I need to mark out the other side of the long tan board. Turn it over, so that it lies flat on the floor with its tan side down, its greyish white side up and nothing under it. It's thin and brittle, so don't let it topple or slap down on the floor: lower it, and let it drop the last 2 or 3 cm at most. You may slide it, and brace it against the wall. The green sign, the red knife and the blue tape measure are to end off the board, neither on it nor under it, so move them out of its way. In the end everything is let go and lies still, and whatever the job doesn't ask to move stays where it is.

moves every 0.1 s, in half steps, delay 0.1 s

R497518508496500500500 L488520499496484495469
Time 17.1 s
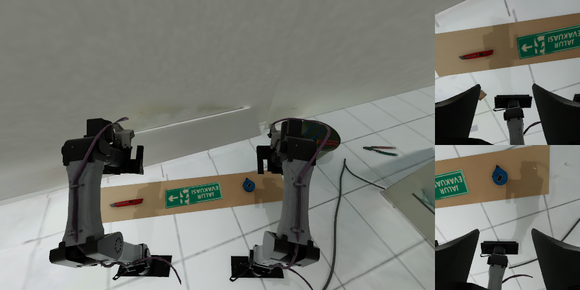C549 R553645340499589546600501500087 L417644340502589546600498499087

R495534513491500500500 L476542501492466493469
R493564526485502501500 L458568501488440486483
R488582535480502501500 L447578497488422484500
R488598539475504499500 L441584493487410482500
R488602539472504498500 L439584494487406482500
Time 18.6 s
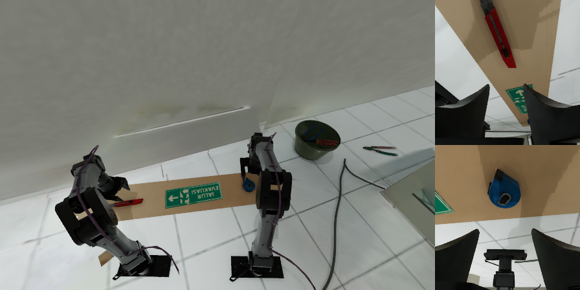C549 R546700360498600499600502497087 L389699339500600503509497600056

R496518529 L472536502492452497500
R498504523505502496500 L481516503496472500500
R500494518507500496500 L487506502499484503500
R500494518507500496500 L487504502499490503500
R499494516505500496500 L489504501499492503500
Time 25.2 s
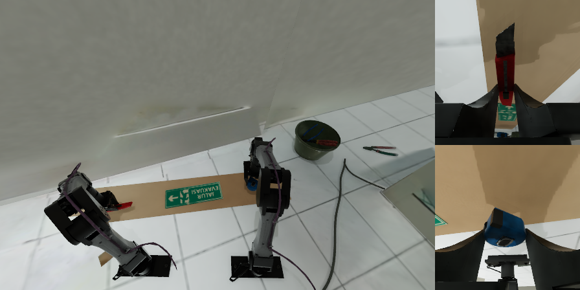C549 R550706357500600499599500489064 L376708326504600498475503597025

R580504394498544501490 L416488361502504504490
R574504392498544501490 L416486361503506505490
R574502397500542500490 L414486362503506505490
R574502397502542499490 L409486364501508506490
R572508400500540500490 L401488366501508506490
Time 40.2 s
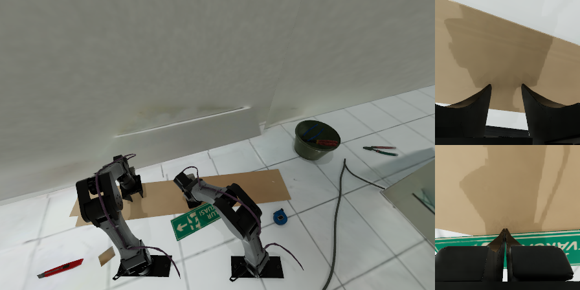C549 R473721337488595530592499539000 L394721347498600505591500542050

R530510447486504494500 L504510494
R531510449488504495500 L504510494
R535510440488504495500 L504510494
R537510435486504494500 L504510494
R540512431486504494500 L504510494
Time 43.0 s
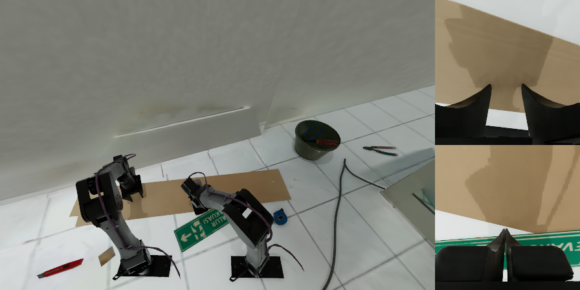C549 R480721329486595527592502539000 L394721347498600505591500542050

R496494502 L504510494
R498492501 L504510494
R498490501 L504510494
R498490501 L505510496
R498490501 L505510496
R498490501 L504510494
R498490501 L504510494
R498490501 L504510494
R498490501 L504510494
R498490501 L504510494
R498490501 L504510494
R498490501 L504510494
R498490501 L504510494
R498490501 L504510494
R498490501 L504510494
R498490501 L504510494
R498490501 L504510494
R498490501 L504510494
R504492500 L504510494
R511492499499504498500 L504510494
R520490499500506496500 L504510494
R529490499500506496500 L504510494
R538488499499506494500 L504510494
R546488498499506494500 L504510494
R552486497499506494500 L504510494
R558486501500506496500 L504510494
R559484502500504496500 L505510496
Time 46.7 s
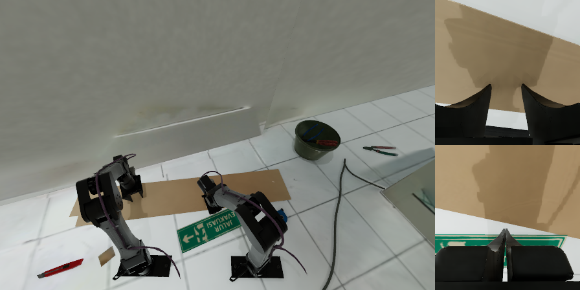C549 R498721329490597524592500538000 L394721347498600505591500542050

R541478489 L505510496
R535478485 L504510494
R533478482501504502500 L504510494
R527482478499504503500 L504510494
R522484476 L504510494
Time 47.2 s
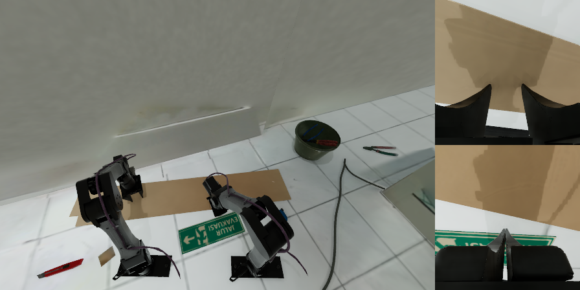C549 R504721326492597522592499539000 L394721347498600505591500542050

R519484471499504503500 L504510494
R516482470 L504510494
R512482470498504501500 L504510494
R509480473 L504510494
R504484476 L504510494
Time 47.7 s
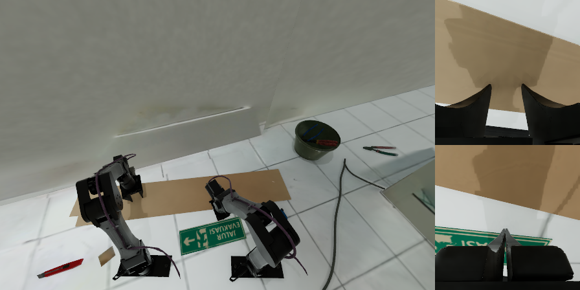C549 R507721321493598521592498539000 L394721347498600505591500542050

R502482477500506504500 L504510494
R502486477499506503500 L504510494
R500490478499506503500 L504510494
R500488478500506504500 L504510494
R504488480499506503500 L504510494
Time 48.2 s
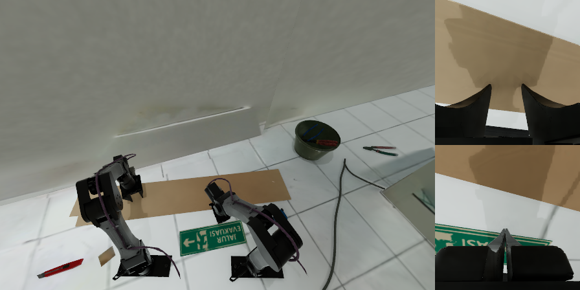C549 R507721318493598520592498539000 L394721347498600505591500542050

R504488485499506503500 L504510494
R503486488499506503500 L504510494
R503486488499506503500 L504510494
R500500500500500500500 L504510494
L504510494
L504510494
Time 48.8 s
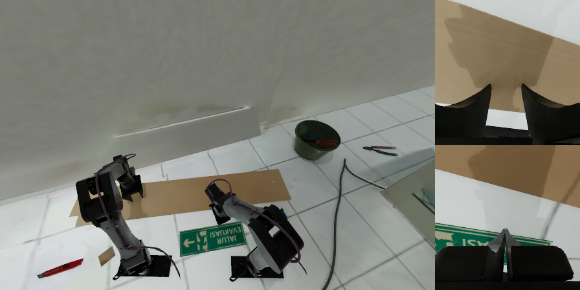C549 R507721317493598520592498539000 L394721347498600505591500542050

L504510494
L504510494
L504510494
L504510494
L504510494
L504510494
L504510494
L505510496
L504510494
R500474509500500500540 L504492494
R499446521500500500540 L504474494
R500414540502510504540 L505450496
R494388570510518511540 L500426504
R501408575511546517540 L505408524512512510500
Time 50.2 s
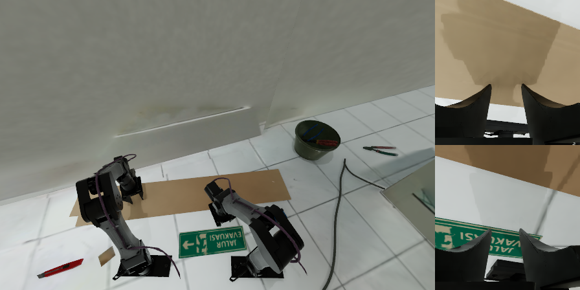C549 R510716316498599513593497538055 L395720343501600499591500542050

R507436568511566522522 L517398534520524517500
R511456555506582522505 L537418535522540527500
R513462549504590522500 L549440532522550531500
R510464553504596522500 L556462519518554533500
R512466552502598523500 L556474506512554534500
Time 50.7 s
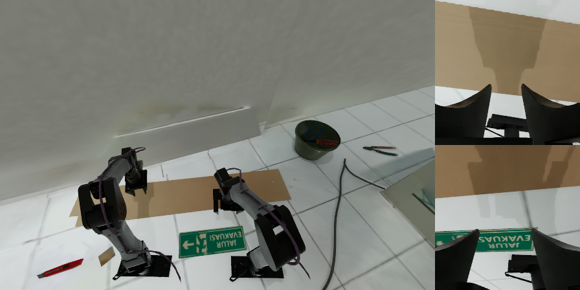C549 R513709325497599515600503497086 L403708348491599509597507521050

R512466552502598521500 L554476505510554535500
R515468553502598521500 L553474508513554536500
R514468556502600521500 L551474508515554535500
R516468555501600520500 L551472508515552535500
R517468556501600520500 L551472508513552536500
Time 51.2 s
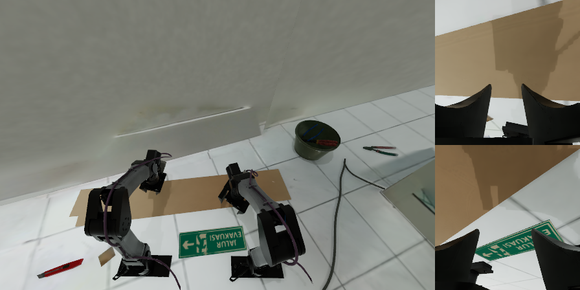C549 R517708330497599513580510441086 L418708350478595522595526484050

R519468557503600519500 L552472510516554537500
R514490551503582516500 L552472510516554537500
R511512546504564513500 L552470510516554537500
R506528535504540509500 L553470512516552537500
R508538516501524506500 L553470512515552535500
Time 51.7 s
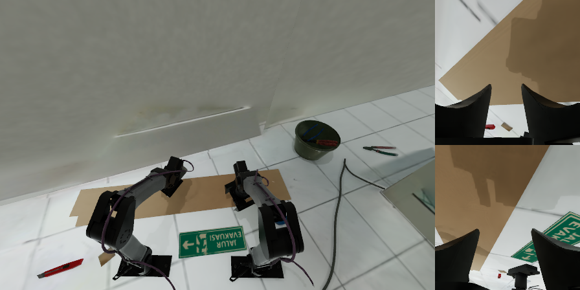C549 R519710337495599514542514410086 L432707352471587539575546452050

R507536510502514504500 L553470512515554535500
R507532510504510503500 L553470512515554535500
R509524509503510501500 L550470511515552535500
R509516509503508501500 L547470510514550533500
R508512512503508501500 L535472507512540530500
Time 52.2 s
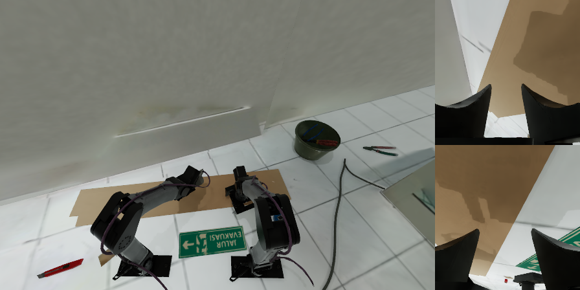C549 R519719337495599513537514408086 L446706355474578557542562434050

R509510513504506503500 L526474507510530524500
R509504513503506501500 L512476505508518516500
R508502512503506501500 L502480504507508510500
R510502511503506501500 L496484502505504506500
R510502511502506499500 L498486501505502502500
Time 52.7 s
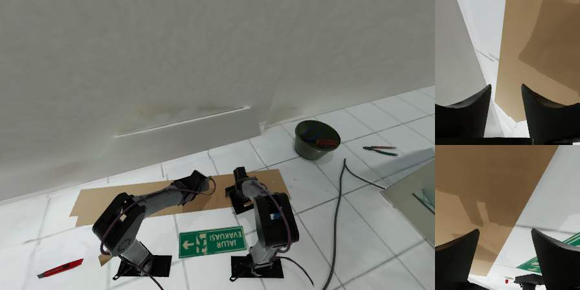C549 R519720338494599513536514408086 L451704356476574563524568430050

R509502509502506499500 L498486501
R510502511502506499500 L500486500
R510502511502506499500 L500484500
R510502511502506499500 L501486502
R509502509502506499500 L501490502
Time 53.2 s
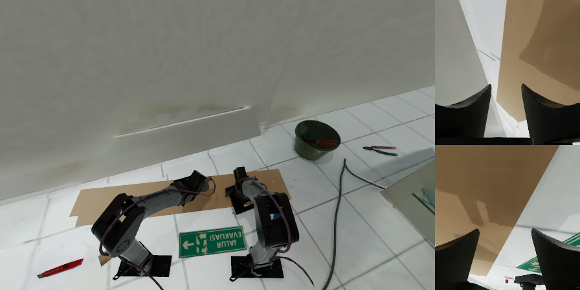C549 R519720338494599513536514408086 L450703356475573564522569431050

R510502511502506499500
R510502511502506499500
R510502511502506499500
R503500512502506499500
R495498513504506500500
R493496528504506500500
R492496542504508500500
R488494553504506500500
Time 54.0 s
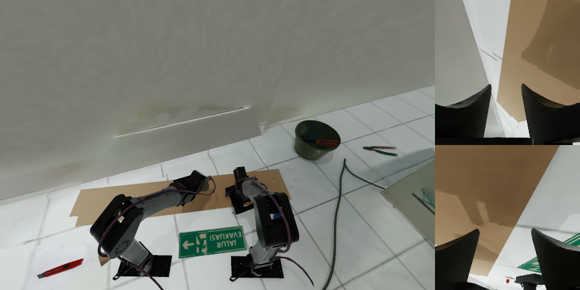C549 R519720338494599513535514407087 L450702356476572565523569432050

R487492560506506499500
R485492570508506498500
R482490578511506499500
R481488585510506497500
R482488591510506497500
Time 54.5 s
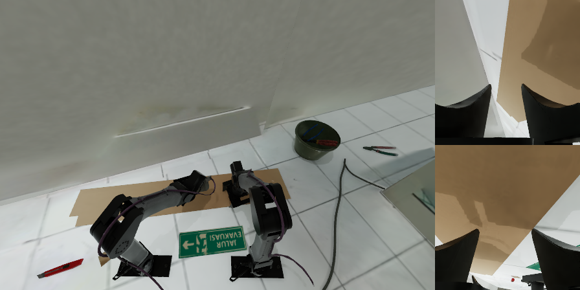C549 R515721346492599512534514407087 L450702356476572565523570432050

R482488591512506497500
R485488583512508497500
R490488571510506497500
R493488563510506497500
R495488558510506497500
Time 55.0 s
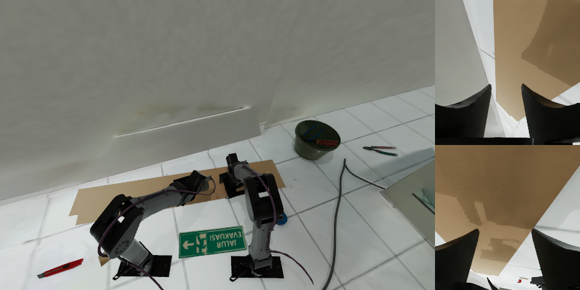C549 R511720358492599513534515407087 L450702356476572565523570432050

R494488556509506496500
R492488562509506496500
R491490564509506496500
R490490567510506497500
R491490569507504496500
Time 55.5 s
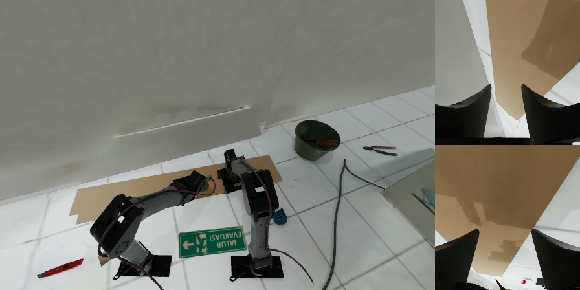C549 R509720365492599513533515407087 L450702356476572565523570432050

R490490570507504496500
R488490571509504496500
R488490571510504497500
R488490571507506496500
R488490571507506496500
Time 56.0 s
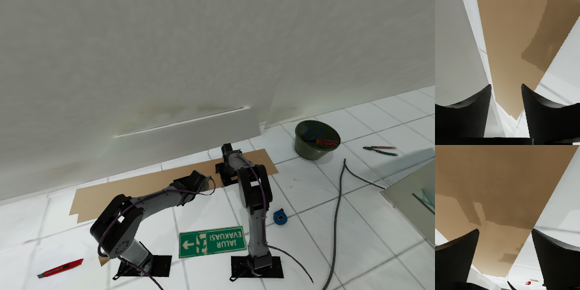C549 R506720374492599513534515407087 L450702356476572565523570432050

R488490571507506496500
R488490571510504497500
R489490568510504497500
R488492566507504496500
R488492566507504496500
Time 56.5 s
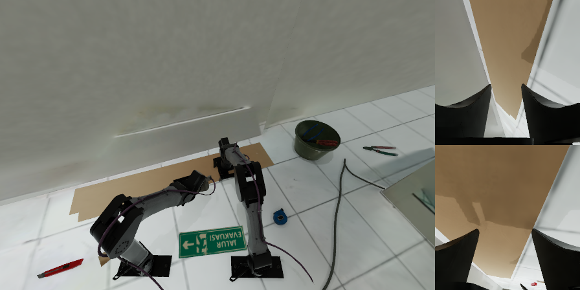C549 R502720384492599513533515407087 L450702356476572565523570432050

R489492563507506496500
R491494560510506497500
R493492555510506497500 L498508501505500502500
R493490555510508497500 L499514503511500504500
R493478555515510499500 L495520503513500509500
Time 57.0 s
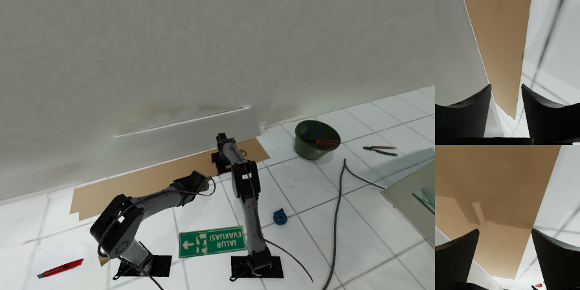C549 R500720392492599513533515407087 L451703356477571567523571433050

R492466562521512503500 L491520504515498513500
R491454569527514505500 L487526504514498515500
R491442578530516507500 L484532503513498518500
R489432581533516508500 L483532502509498518500
R488422584534518510500 L483530502507498519500
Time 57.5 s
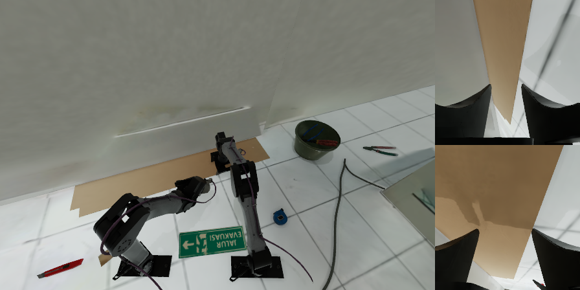C549 R499721393492599513533515407087 L452706358477561576523580444050

R487412582534518510500 L484526503505498515500
R487402582537516511500 L484526503503498516500
R485392583537516513500 L486524503501498515500
R484382581539516512500 L487524504500498513500
R484376581540516514500 L487524504501498511500
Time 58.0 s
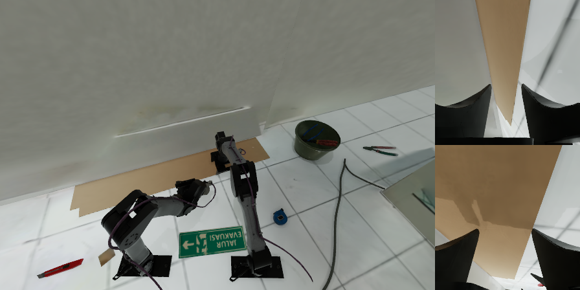C549 R499720394493599512532513406087 L451709359474555580519584449050

R484372581540514514500 L487524504501498511500
R482366582540514514500 L485526505501498511500
R481366580541514516500 L483526506499498512500
R483384579541514516500 L484522503497496512500
R482398578540514514500 L486518498496496511500
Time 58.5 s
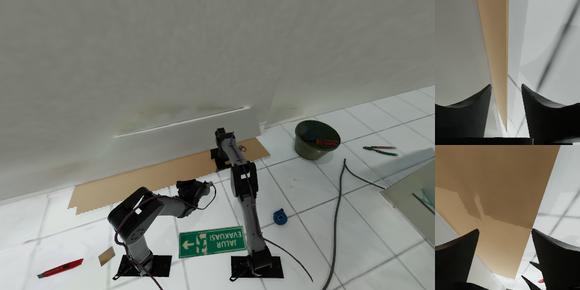C549 R499714394493599512531514406087 L451712361474552582518586452050

R482398578540514514500 L487512500497496508500
R482398578540514514500 L489510501499498507500
R482398578540514514500 L489510501499498507500
R482400578540514514500 L488512499497496508500
R482400578540514514500 L488512499496496506500
